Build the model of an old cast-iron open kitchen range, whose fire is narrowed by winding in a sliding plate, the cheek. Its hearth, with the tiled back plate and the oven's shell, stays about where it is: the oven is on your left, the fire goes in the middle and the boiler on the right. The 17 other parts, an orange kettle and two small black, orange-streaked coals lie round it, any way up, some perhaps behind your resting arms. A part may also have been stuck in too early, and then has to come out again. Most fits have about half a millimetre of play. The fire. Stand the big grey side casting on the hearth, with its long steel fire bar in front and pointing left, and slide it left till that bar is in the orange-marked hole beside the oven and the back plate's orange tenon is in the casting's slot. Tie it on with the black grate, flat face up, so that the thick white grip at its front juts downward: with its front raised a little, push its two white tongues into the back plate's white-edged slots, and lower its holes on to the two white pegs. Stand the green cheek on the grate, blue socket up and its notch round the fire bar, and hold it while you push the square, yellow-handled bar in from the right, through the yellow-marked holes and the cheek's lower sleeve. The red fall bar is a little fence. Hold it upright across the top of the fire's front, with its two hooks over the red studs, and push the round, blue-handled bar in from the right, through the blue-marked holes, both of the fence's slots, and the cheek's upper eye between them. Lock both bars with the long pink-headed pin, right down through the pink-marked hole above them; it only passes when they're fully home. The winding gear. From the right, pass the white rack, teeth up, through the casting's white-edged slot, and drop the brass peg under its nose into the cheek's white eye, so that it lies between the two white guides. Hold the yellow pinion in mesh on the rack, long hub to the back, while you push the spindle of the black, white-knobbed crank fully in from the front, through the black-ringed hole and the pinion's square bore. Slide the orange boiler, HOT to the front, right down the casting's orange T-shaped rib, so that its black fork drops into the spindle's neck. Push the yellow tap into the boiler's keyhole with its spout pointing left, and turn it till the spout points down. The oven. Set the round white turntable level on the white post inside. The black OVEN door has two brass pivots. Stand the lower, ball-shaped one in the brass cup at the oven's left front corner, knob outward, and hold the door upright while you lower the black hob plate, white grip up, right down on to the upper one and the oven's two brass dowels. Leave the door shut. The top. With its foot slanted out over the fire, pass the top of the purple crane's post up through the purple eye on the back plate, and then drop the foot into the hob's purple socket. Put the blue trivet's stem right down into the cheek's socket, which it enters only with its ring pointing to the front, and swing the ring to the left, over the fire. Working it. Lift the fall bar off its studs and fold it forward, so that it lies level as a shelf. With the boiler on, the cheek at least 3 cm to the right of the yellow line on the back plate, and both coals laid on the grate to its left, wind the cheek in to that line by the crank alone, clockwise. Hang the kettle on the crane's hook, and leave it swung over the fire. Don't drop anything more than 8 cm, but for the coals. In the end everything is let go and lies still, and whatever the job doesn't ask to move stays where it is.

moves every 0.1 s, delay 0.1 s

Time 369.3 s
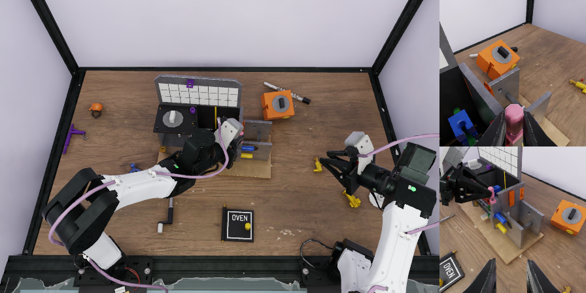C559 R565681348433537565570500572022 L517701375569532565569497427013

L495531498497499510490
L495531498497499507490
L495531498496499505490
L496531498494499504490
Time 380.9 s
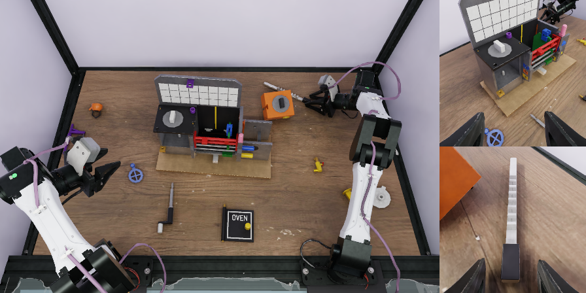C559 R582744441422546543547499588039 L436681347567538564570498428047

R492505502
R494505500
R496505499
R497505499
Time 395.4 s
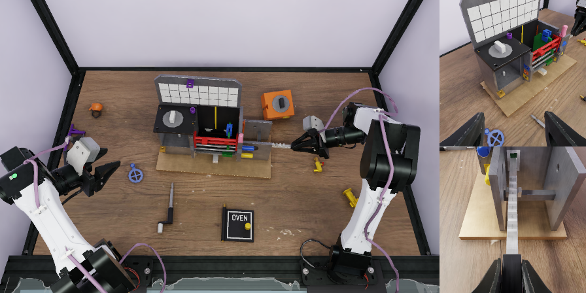C559 R559728383413549507508501600014 L436681347567538564570499428047

R491499500
R490499500
R489500499
R489500499
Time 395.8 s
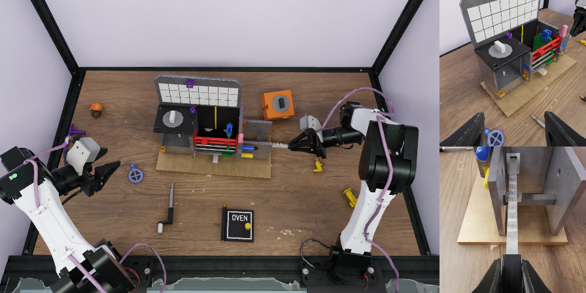C559 R556727383413549507508501600014 L436681347567538564570499428047

R490501499
R490500499
R490500499
R490500499
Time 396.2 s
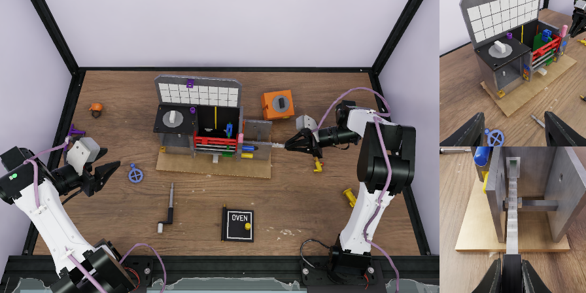C559 R553728383413549507509501600014 L436681347567538564570499428047

R490500499
R490501500
R490501501
R493501500
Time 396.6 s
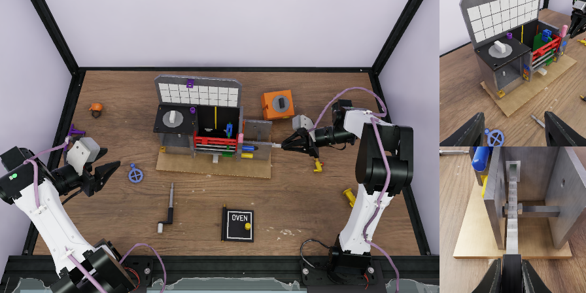C559 R551728383413549507509501600014 L436681347567538564570499428047

R496500500
hold
hold
hold
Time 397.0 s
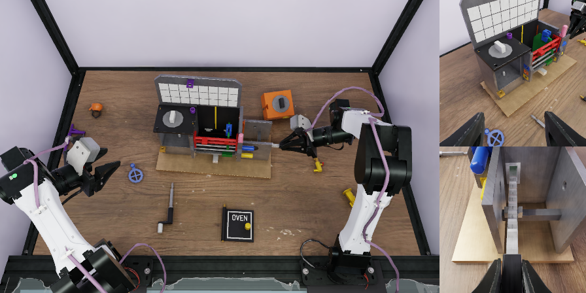C559 R550728383413549507509501600014 L436681347567538564570499428047

R499501500
R498502500500499499490
R498503500501499498490
R498504500501499497490
R498504500500499496490
R499504500500499494490
R499505499499500493490
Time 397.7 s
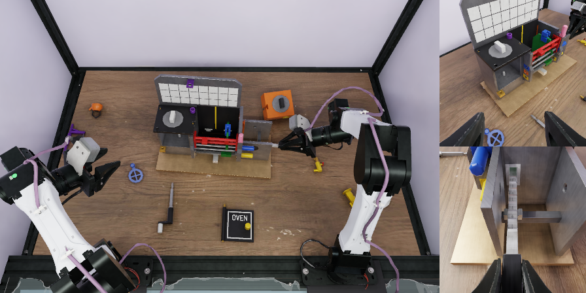C559 R549728384413549507508501600014 L436681347567538564570499428047

R500505499500500492490
R501506499500499492490
R502507499499500493490
R503509499499500494490
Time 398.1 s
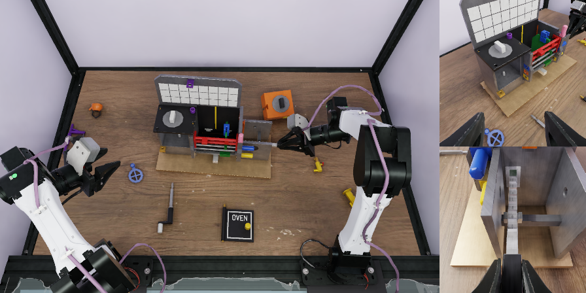C559 R548727384414551507508500600014 L436681347567538564570499428047

R503509499499500494490
R505509499499499494490
R508509499499499495490
R510509499499499496490
R512509499499500496490
R513510498499499497490
R514510497
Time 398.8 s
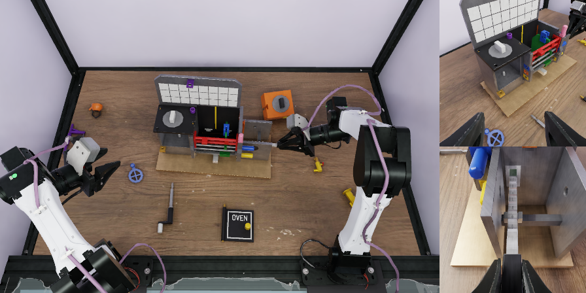C559 R548727384415552507508500600014 L436681347567538564570499428047

R515510497499499498490
R515511497498499499490
R512510497
R509510498497499499490
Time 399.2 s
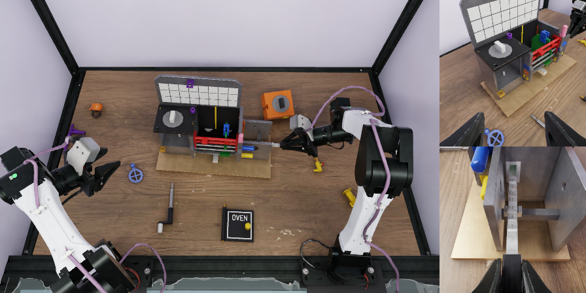C559 R550727383415552508508498600014 L436681347567538564570499428047

R507510498497499499490
R506510498497499499490
R506510498497499499490
R506510498497499499490
R506510498497499499490
R506510498497499499490
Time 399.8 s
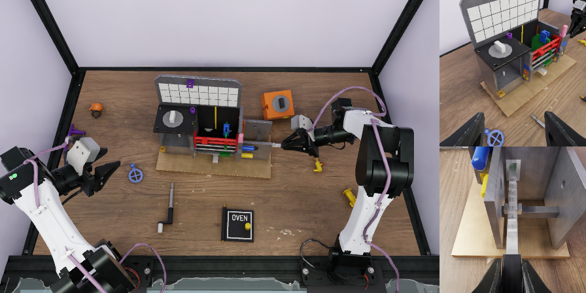C559 R551727383415552508508498600014 L436681347567538564570499428047

R505509498497499499490
R504507498497499499490
R502504498
R501503498
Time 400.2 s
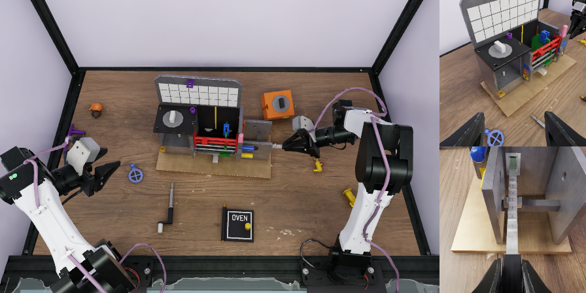C559 R552729384414551507507500600014 L436681347567538564570499428047

R501503497
R501503497
R501503497
R501503497
R501503497
R501503497
R501502498
R501502498
R501502498
R501502497
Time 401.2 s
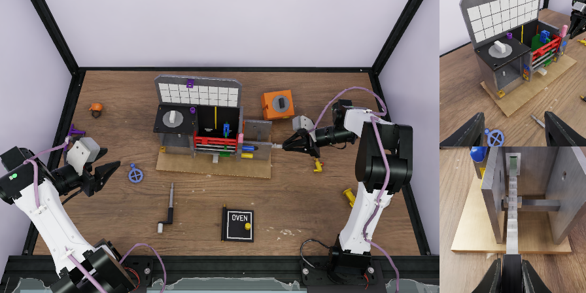C559 R552729384414551506507500600014 L436681347567538564570499428047

R500502497
R500502498
R500503498
R500499497499501500490
R499496496498501502490
R499495497499501503490
R500494497499501503490
R500494497499501503490
R499494498499501503490
R498495498
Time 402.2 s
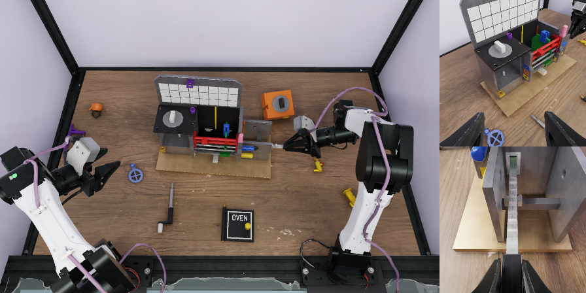C559 R553729383414551506508501600014 L436681347567538564570499428047

R497495499
R497495499
R497495499
R497495499
R497495499
R497495499
R497495499
R498495499
R498496499
R499497499
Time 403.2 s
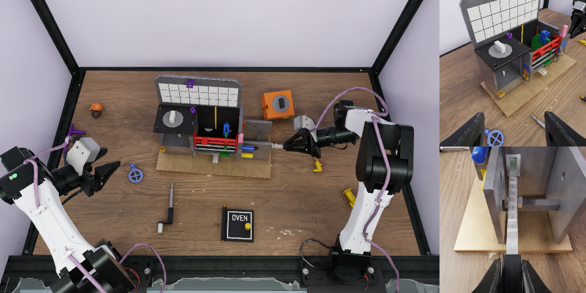C559 R553728383414550506508502600014 L436681347567538564570499428047

R499497499
R499498499
R499498499
R499498499
R500498499
R499498499
R500498499
R499498499
hold
R499498499
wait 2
R498498499
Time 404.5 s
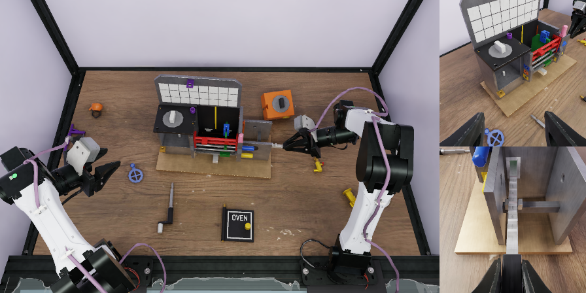C559 R553728383413549506508502600014 L436681347567538564570499428047

R495498500
R493498501
R491498502
R489498502503499499490
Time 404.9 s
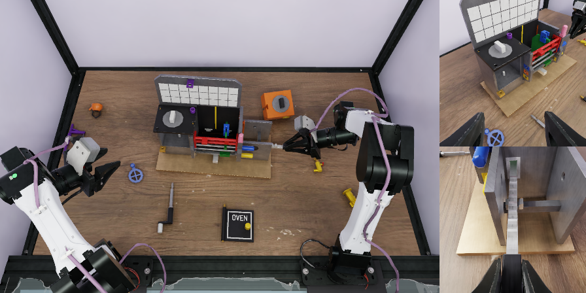C559 R553728383413549507510504599014 L436681347567538564570499428047

R487498503504498499490
R487498504504498499490
R486498504503498499490
R486499503503498499490
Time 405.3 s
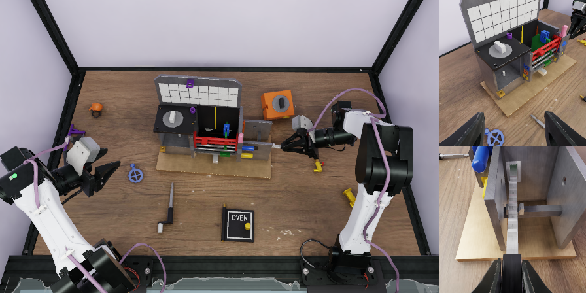C559 R551728383413548507510504599014 L436681347567538564570499428047

R487499503503499498490
R489499503503499498490
R491499503503499498490
R493499503503498498490
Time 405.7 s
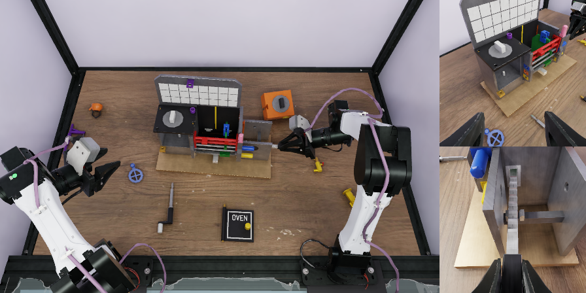C559 R548728383412548507510504599014 L436681347567538564570499428047

R495500503503498498490
R495500503504498498490
R495499503504498498490
R495499503504498498490
R495499503504498498490
R495499503503498498490
R495499503503498498490
R496499503503498498490
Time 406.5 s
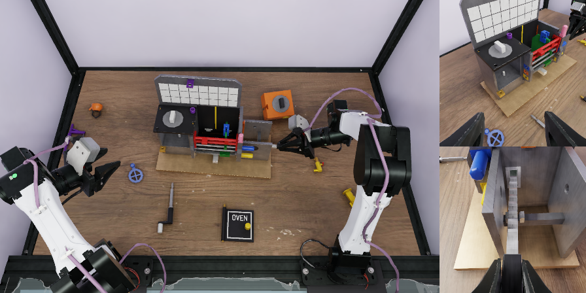C559 R548728383412548507510504599014 L436681347567538564570499428047

R496500502503498498490
R496499503503499498490
R496499503503499498490
R496500502503499498490
R497500502503499498490
R497500502503499498490
R497500502503499498490
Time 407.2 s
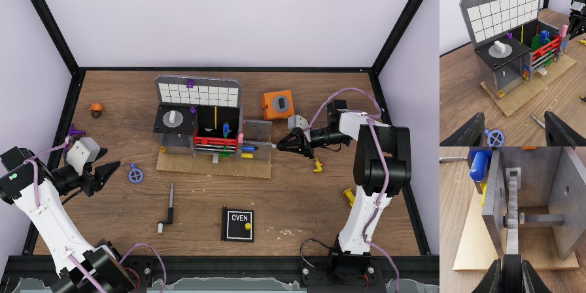C559 R548728383412548507510504599014 L436681347567538564570499428047

R497500502502499498490
R497500502502499498490
R497500502502499498490
R497500502502499498490
R497500502502499498490
R497500502502499498490
R498500502
hold
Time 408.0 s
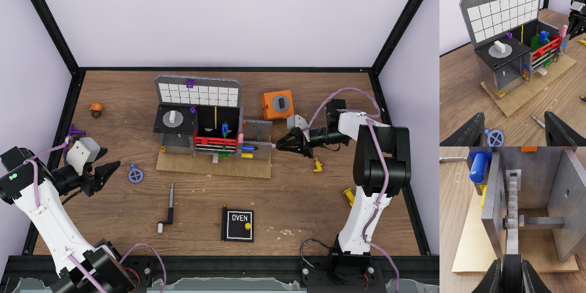C559 R547727383413548507509502600014 L436681347567538564570499428047

R501501501
R501502501
R502502501
R500502501501499498490
R499503501501499497490
R498504501501499496490
R498505501501499495490
R499506500500499494490
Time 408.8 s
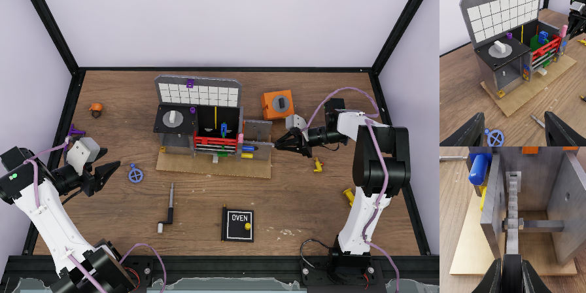C559 R546727384413549507508501600014 L436681347567538564570499428047

R500506500499500493490
R500506500499500492490
R501506500499500491490
R501507500498500492490
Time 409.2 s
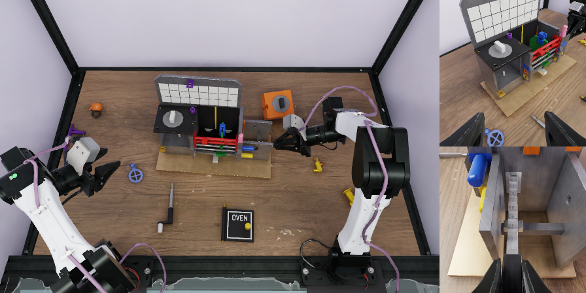C559 R545727384414551507508499600014 L436681347567538564570499428047

R502507499498500493490
R503508499498500494490
R503507500498500495490
R506508499498500495490
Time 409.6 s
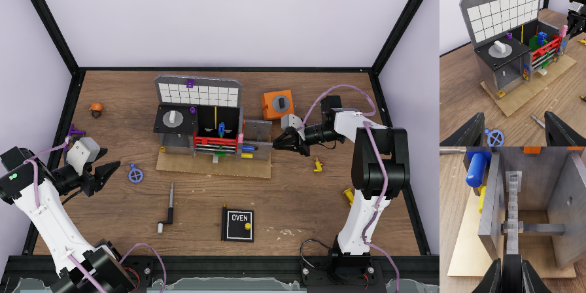C559 R544727384416553507508499600014 L436681347567538564570499428047

R508508499498500496490
R511508499498500497490
R513509499498500497490
R515509498498500498490
R517509498
R518510497497500500490
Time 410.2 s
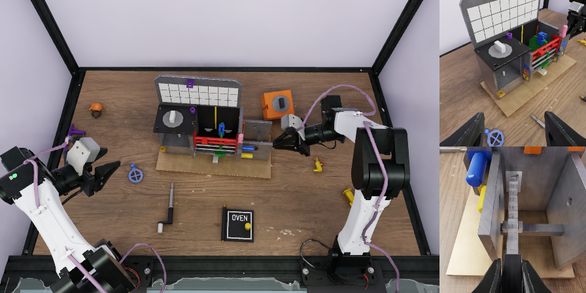C559 R545727384416553507507498600014 L436681347567538564570499428047

R518510496497500500490
R515511497496500500490
R512511497496500500490
R509511498496500500490
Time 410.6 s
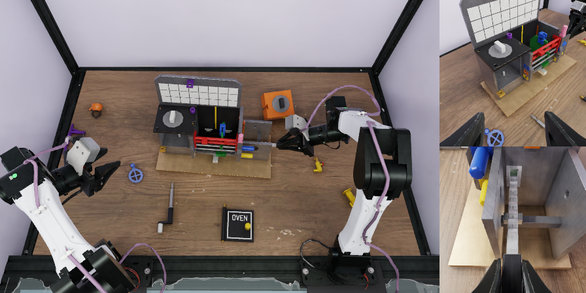C559 R547727384416553508507497600014 L436681347567538564570499428047

R509510498496500500490
R508510498496500500490
R508510498496500500490
R508510498495500500490
R508510498495501500490
R509511498494501502490
R509511498493501504490
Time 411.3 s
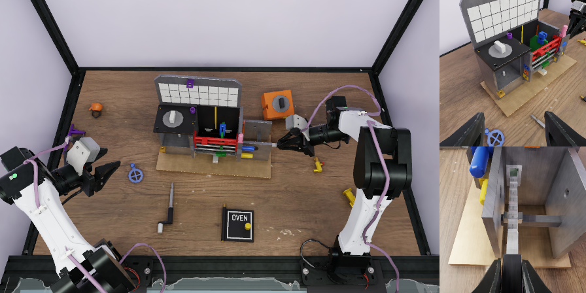C559 R548727384416553508507497600014 L436681347567538564570499428047

R505507498495501506490
R501502499496500507490
R501501499497500505490
R502501499498500505490
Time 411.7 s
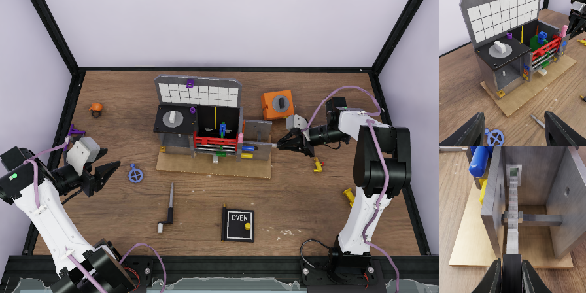C559 R548727384415552507507498600014 L436681347567538564570499428047

R503501500498500505490
R503501500497501505490
R503501500497501505490
R503501500498501505490
R503501500497500505490
R503501499497500505490
R503501500497501505490
R503501500497501505490
R503501500497501505490
R503501500498501505490
R503501500497501505490
R502502499497500504490
R502502499498500504490
R503502500498500504490
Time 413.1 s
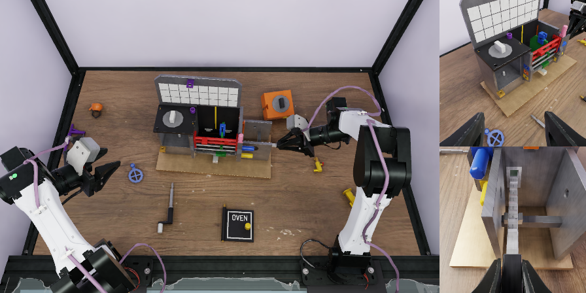C559 R547727384414551507507499600014 L436681347567538564570499428047

R503502500498500503490
R503502500498500503490
R503502500498500503490
R503502500498500503490
R500502500498500503490
R497502500498500503490
R495503500498500503490
R492503500498500503490
R490503501498500503490
R489504501498500503490
R492504500498500502490
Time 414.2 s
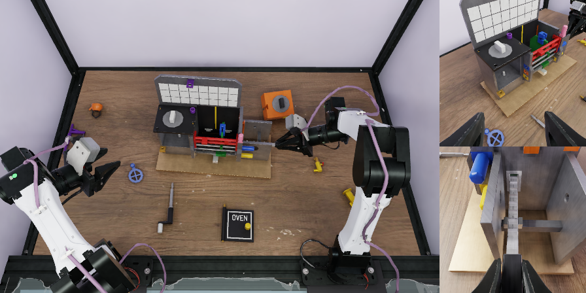C559 R546727384413550507507499600014 L436681347567538564570499428047

R495505500
R497505500
R498505500
R498505500
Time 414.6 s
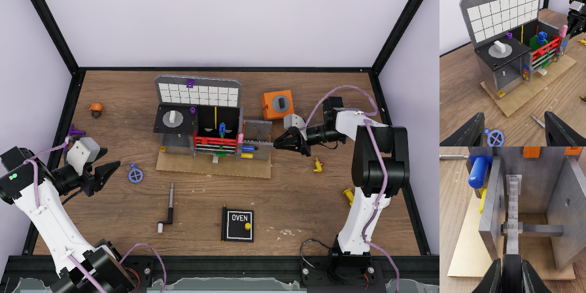C559 R545727384413549506507499600014 L436681347567538564570499428047

R498505500
R498505500
R498505500
R498505500
R498505500
R498504500
R498503500
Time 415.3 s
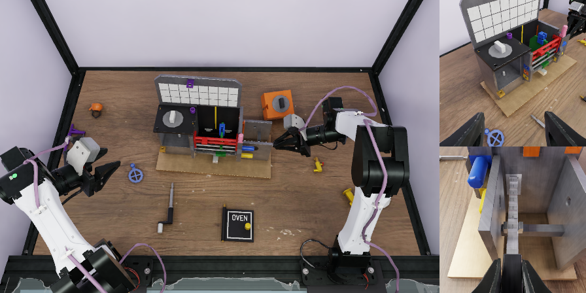C559 R545727384413549506507500600014 L436681347567538564570499428047

R499503500
R499503500
R498503500
R498503500
R499503500
R499503500
R499503500
R498503500
R499503500
R499503500
R499503500
R499503500
R499503500
R499502500
R499502500
hold
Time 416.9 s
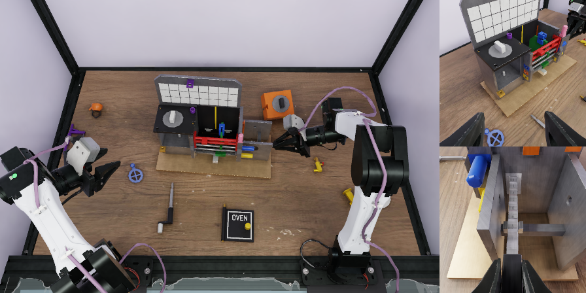C559 R544728384413548506507501600014 L436681347567538564570499428047

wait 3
R499501499
R499502499500501498490
R498503499499501497490
R499502499499501496490
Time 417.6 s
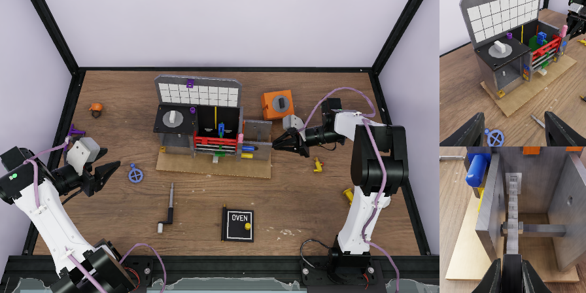C559 R544728384413548506507501600014 L436681347567538564570499428047

R500501499499501494490
R501502499499501493490
R502502499500501491490
R502502499500501490490
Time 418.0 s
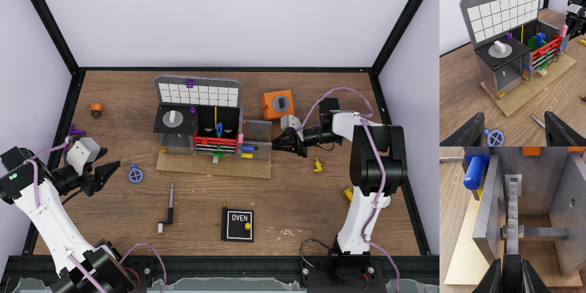C559 R543728384413548506508502600014 L436681347567538564570499428047

R503502499500501490490
R505501499501501491490
R506500499501501491490
R506499499501501491490
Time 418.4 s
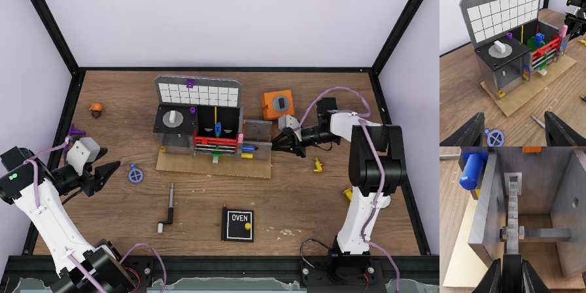C559 R542729384414550505508503600014 L436681347567538564570499428047

R508500499501501492490
R511500498501500493490
R513500498501500493490
R515500498501501494490
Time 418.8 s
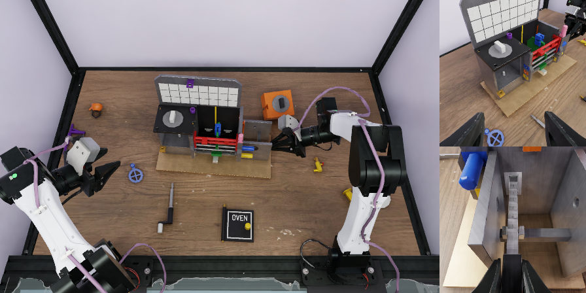C559 R542729384414551505508503600014 L436681347567538564570499428047

R517500498501501494490
R519501497501501495490
R520501496500500495490
R520501496500500496490
